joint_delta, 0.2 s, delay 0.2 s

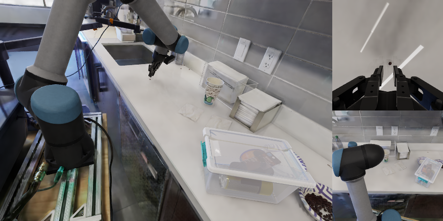R joints -153 -61 96 -122 -72 76, 452 460 43, -19 24 -95, -76 -64 -1, 20. Camera 87 -486 478, 39 73 -57, 91 -39 12

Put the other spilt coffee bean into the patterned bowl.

R509509506486502509499
